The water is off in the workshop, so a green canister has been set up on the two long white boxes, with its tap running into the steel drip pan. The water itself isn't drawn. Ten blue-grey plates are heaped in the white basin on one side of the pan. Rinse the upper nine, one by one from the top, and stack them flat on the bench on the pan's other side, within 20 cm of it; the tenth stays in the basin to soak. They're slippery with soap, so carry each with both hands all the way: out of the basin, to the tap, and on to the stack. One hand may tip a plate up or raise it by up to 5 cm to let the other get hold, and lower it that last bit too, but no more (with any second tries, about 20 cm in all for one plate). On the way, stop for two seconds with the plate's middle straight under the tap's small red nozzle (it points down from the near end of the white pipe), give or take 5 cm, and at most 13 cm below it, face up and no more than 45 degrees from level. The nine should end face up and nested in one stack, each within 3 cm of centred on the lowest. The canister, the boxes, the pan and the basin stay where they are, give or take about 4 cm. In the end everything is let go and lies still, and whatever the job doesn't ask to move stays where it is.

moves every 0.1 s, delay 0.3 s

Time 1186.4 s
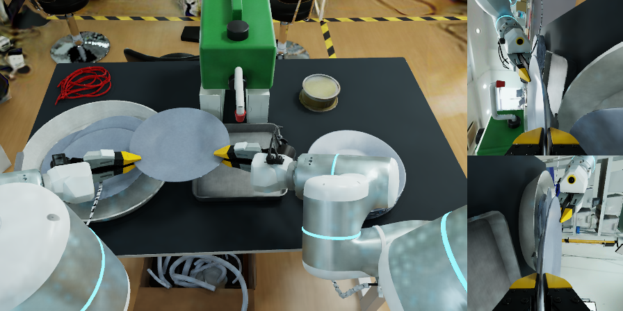C550 R489686402410531531471405511004e639644324 L445686399588524542479597488003e360610258

R519501502 L520500497e502512500
R519501502 L520500497
R519500502500500500498 L520499497500499499497
R519500502 L520499497
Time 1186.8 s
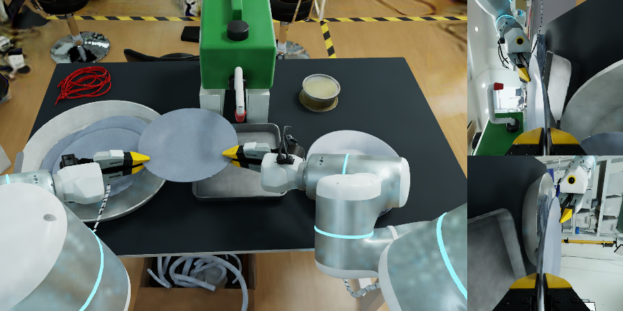C550 R495686402410531530471405511004e643639319 L450686399587524542479597488003e360613259

R515501501 L516499497
R514501501 L515499497
R516501502 L517499498
R519501502500500499498 L520499497
